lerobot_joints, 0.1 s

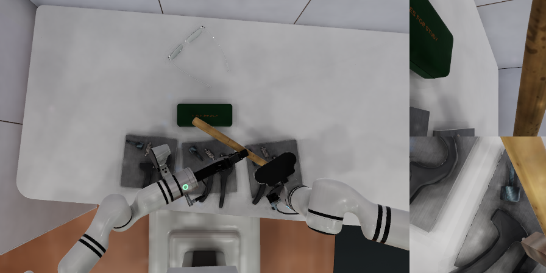R joints 41 80 -157 -106 53 66 47, 203 -208 34, 0 0 -100, 49 -87 0, 0. L joints -8 -121 130 64 47 30 218, 302 -97 120, 40 -88 -27, 4 -28 96, 23. Camera 303 -5 868, 6 0 -100, -2 -100 0
{"right_j1.pos": 40.6, "right_j2.pos": 79.9, "right_j3.pos": -156.9, "right_j4.pos": -106.4, "right_j5.pos": 53.5, "right_j6.pos": 66.0, "right_j7.pos": 46.6, "right_grip.pos": 0, "left_j1.pos": -7.9, "left_j2.pos": -120.7, "left_j3.pos": 130.1, "left_j4.pos": 64.0, "left_j5.pos": 47.3, "left_j6.pos": 30.2, "left_j7.pos": 217.8, "left_grip.pos": 37}

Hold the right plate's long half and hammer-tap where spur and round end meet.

{"right_j1.pos": 40.6, "right_j2.pos": 79.9, "right_j3.pos": -156.9, "right_j4.pos": -106.4, "right_j5.pos": 53.5, "right_j6.pos": 66.0, "right_j7.pos": 46.6, "right_grip.pos": 0, "left_j1.pos": -8.2, "left_j2.pos": -122.2, "left_j3.pos": 128.6, "left_j4.pos": 59.9, "left_j5.pos": 46.4, "left_j6.pos": 32.9, "left_j7.pos": 221.2, "left_grip.pos": 0}
